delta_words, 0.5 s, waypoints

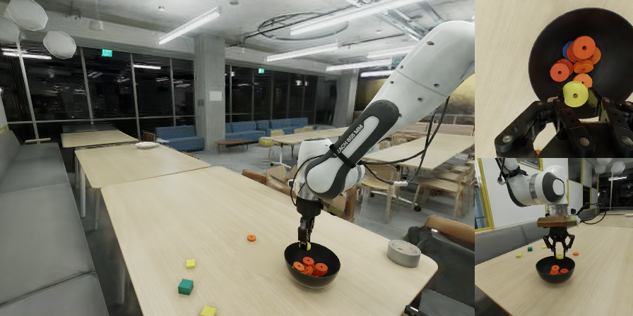R 224 450 661, 1 100 1, -49 1 -87, 35. Camera 550, 0 24 97, 100 -1 0

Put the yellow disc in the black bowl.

R right 22 down 1 near 12 cw 1 close 35
